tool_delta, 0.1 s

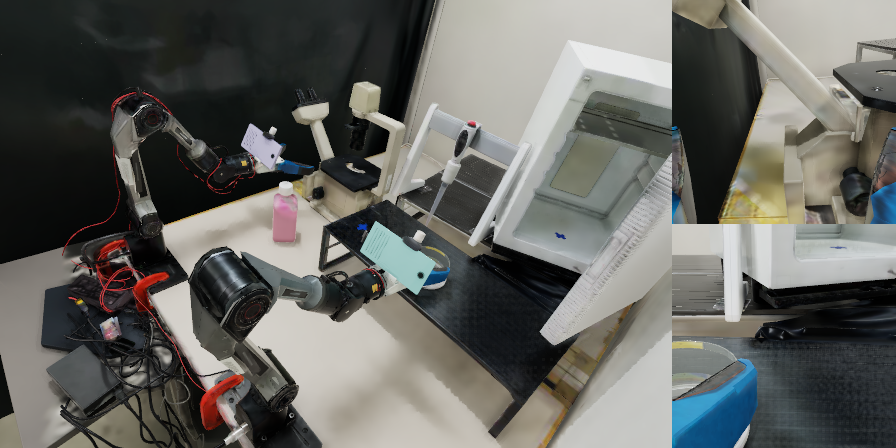R 285 572 654, 77 7 64, 64 -1 -77, 86. L -51 613 1151, 72 10 69, 68 9 -73, 139. Camera 855, 7 60 79, 99 -12 0

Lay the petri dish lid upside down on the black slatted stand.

R508524493494498487474 L500500500
